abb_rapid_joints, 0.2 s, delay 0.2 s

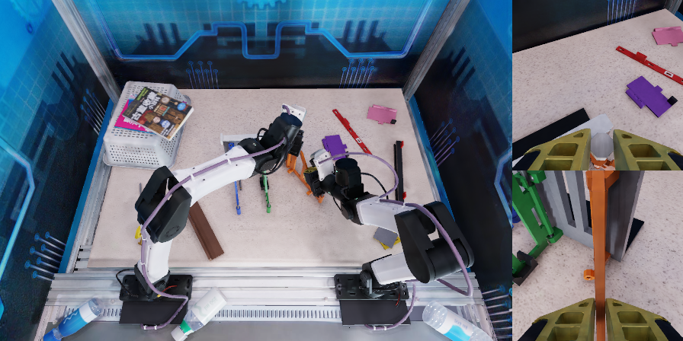R joints 18 83 25 27 -14 -9, 335 -149 96, 71 50 -50, 57 -82 0, 5. L joints -49 113 91 -11 -19 -13, 408 -93 213, 76 -39 -52, -45 -89 2, 14. Camera -151 12 970, 49 1 -87, 0 -100 -1
T_ROB_R: MoveAbsJ [18.4,82.5,24.5,26.9,-14.1,-8.7], vmax, fine, tool0;
T_ROB_R: g_MoveTo 5.5;
T_ROB_L: MoveAbsJ [-48.9,112.7,90.8,-10.8,-18.8,-13.1], vmax, fine, tool0;
T_ROB_L: g_MoveTo 13.7;

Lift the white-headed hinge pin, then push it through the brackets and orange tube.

T_ROB_R: g_MoveTo 0.0;
T_ROB_L: MoveAbsJ [-48.9,115.5,88.4,-7.3,-18.3,-12.9], vmax, fine, tool0;
T_ROB_L: g_MoveTo 11.2;
